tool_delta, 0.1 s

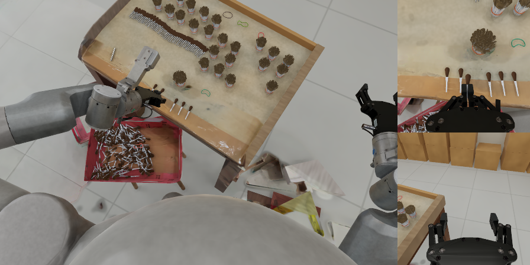R 438 593 297, 26 27 93, 96 -1 -27, 69. L -127 742 372, 31 79 53, 87 -1 -50, 2. Camera 791, 0 95 32, 100 0 0

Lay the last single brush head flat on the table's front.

L498513512504500497498
